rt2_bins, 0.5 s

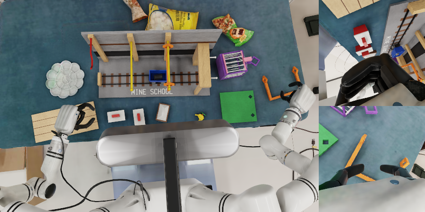R 374 -557 70, 58 17 -80, 58 -78 25, 31, tips 1 99 120, -13 127 147, -18 70 92, -34 75 80, -51 77 69. L 334 247 148, 11 -78 -62, 95 -10 28, 27, tips -1 97 118, 17 123 146, 20 69 88, 37 74 78, 53 78 69. Camera 193 3 1127, 15 -1 -99, -10 -100 0

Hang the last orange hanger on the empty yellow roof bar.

0 146 67 115 168 140 62 171 128 128 128 128 128 128 128 128 128 128 128 128 128 128 128 104 201 123 188 98 144 171 128 128 128 128 128 128 128 128 128 128 128 128 128 128 128
